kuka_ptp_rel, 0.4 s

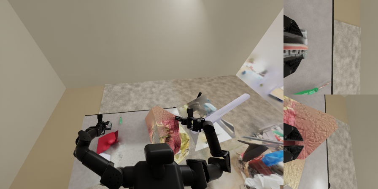R joints -21 -51 -10 -115 -111 72 -41, 511 -272 300, 70 33 -63, 23 -94 -25, 9. L joints -115 62 -156 -81 119 -2 7, 593 518 107, 70 6 -71, 9 -100 0, 43. Camera -117 77 1276, 71 0 -71, -1 -100 -1

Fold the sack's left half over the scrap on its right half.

R: PTP_REL {A1 6.29, A2 -2.86, A3 -2.35, A4 -0.33, A5 15.43, A6 -1.57, A7 15.42}
R: GRIP(0.1)
L: GRIP(43.5)
